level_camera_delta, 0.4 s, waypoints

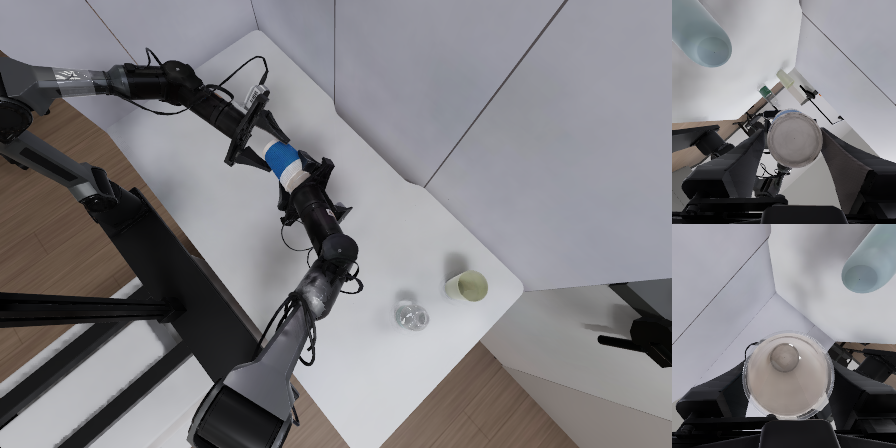R -82 565 274, -39 33 86, -56 65 -51, 72. L -123 559 311, 81 33 -49, 57 -66 50, 67. Camera 832, 0 96 27, 100 0 0

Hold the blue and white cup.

R500501500500500500499 L501503501500500500492
